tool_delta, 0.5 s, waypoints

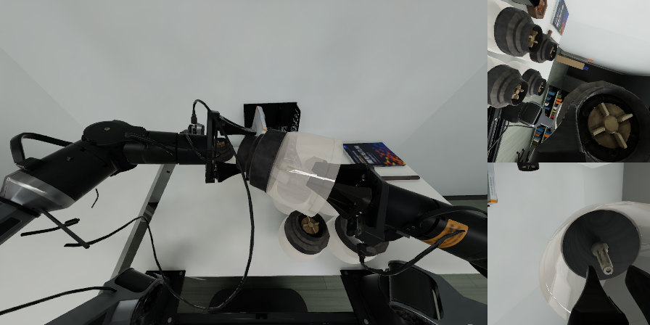R 119 192 142, -84 0 54, -53 -12 -84, 35. L -3 194 215, 94 26 21, 19 -93 32, 74. Camera 539, -2 73 68, 100 3 0

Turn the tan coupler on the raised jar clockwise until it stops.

R500501500501500523501 L559464472535521557484
